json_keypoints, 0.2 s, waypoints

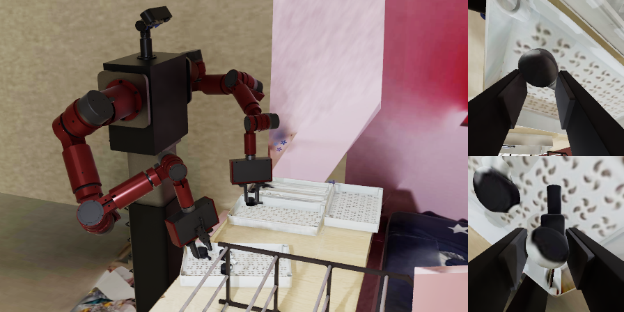R 374 -400 37, 19 16 -97, -50 -83 -23, 36. L 407 -12 48, 8 -13 -99, 86 50 0, 30. Camera 938 -1681 851, -32 88 -34, 94 34 0
{"right": {"points": [351.0, -419.2, 153.7, 387.8, -376.8, 44.0, 359.7, -423.7, 30.9]}, "left": {"points": [396.7, 4.4, 166.1, 428.3, 1.0, 47.7, 385.0, -24.3, 47.5]}}

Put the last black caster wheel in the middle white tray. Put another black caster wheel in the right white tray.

{"right": {"points": [351.0, -418.9, 150.8, 386.3, -378.9, 40.3, 361.0, -421.5, 28.6]}, "left": {"points": [396.8, 4.5, 164.1, 425.6, -0.5, 45.7, 387.8, -22.5, 45.5]}}
